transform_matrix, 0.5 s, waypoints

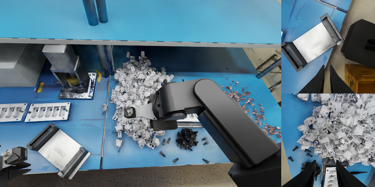R 576 -161 141, 13 4 -99, 99 4 13, 35. L 452 205 133, 11 -32 -94, -94 -34 0, 9. Camera 432 -68 553, 50 -10 -86, -7 -99 8
right matrix: -0.041 0.991 0.128 0.576 0.999 0.036 0.041 -0.161 0.036 0.130 -0.991 0.141; gripper: 0.035
left matrix: 0.325 -0.939 0.114 0.452 -0.882 -0.344 -0.323 0.205 0.342 0.005 -0.940 0.133; gripper: 0.009

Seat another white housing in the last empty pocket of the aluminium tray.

right matrix: -0.137 0.987 0.085 0.576 0.990 0.134 0.040 -0.141 0.028 0.090 -0.996 0.136; gripper: 0.036
left matrix: 0.326 -0.938 0.114 0.452 -0.882 -0.346 -0.322 0.205 0.341 0.004 -0.940 0.133
